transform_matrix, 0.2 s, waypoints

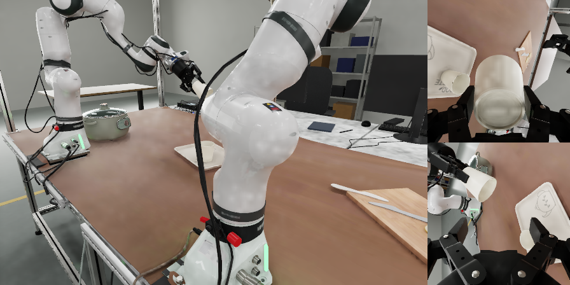R 540 -93 338, -26 84 -47, 49 -31 -82, 88. L 479 112 316, 12 -82 -57, 21 -54 82, 61. Camera -379 -819 469, 68 66 -33, 70 -72 0
right matrix: 0.833 0.489 -0.259 0.540 0.442 -0.306 0.843 -0.093 0.333 -0.817 -0.471 0.338; gripper: 0.088
left matrix: 0.971 0.209 0.116 0.479 0.213 -0.539 -0.815 0.112 -0.108 0.816 -0.568 0.316; gripper: 0.061

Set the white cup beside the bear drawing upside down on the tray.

right matrix: 0.796 0.539 -0.277 0.517 0.541 -0.424 0.726 -0.108 0.274 -0.728 -0.629 0.306
left matrix: 0.974 0.205 0.097 0.468 0.211 -0.662 -0.719 0.113 -0.083 0.721 -0.688 0.291; gripper: 0.021
